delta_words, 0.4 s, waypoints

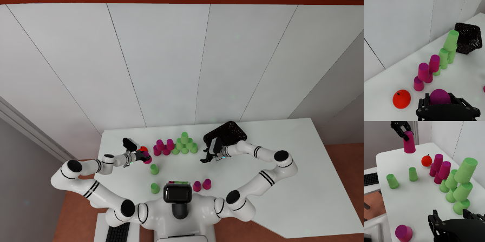R 111 1200 510, -59 78 21, 33 0 94, 61. L -249 1166 505, 37 80 47, 79 0 -61, 45. Camera 1431, -2 84 54, 100 2 0

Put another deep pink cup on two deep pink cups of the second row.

R right 56 down 65 near 106 cw 5 tipright 1 open 1 L right 75 up 26 away 110 tipaway 1 close 11
